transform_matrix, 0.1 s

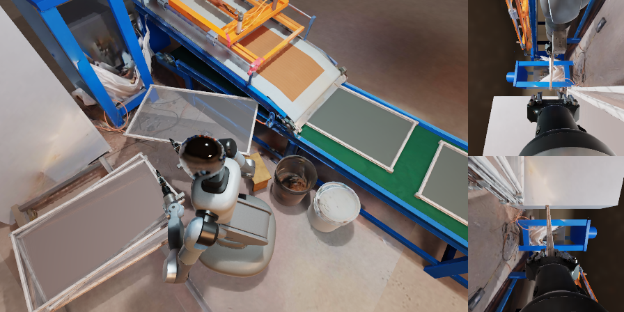R 456 -461 515, 79 -62 -1, 1 0 100, 27. L 443 -183 544, 65 -76 1, 1 -1 -100, 51. Camera -175 440 1947, 10 -51 -85, -98 -18 0
right matrix: 0.617 0.009 0.787 0.456 0.787 -0.005 -0.617 -0.461 -0.002 1.000 -0.010 0.515; gripper: 0.027
left matrix: -0.760 0.014 0.649 0.443 -0.649 -0.005 -0.760 -0.183 -0.007 -1.000 0.013 0.544; gripper: 0.051

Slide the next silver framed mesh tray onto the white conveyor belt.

right matrix: 0.682 0.000 0.731 0.497 0.731 -0.002 -0.682 -0.507 0.001 1.000 -0.002 0.515; gripper: 0.000
left matrix: -0.743 -0.002 0.669 0.424 -0.669 -0.002 -0.743 -0.166 0.003 -1.000 0.000 0.543; gripper: 0.052
